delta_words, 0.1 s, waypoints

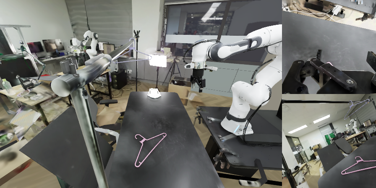R 423 402 783, 13 99 -11, 13 -12 -98, 88. Camera 817, 0 48 87, 100 0 0

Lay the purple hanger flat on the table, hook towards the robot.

R left 50 up 20 away 40 tipaway 12 ccw 2 tipleft 3 close 5
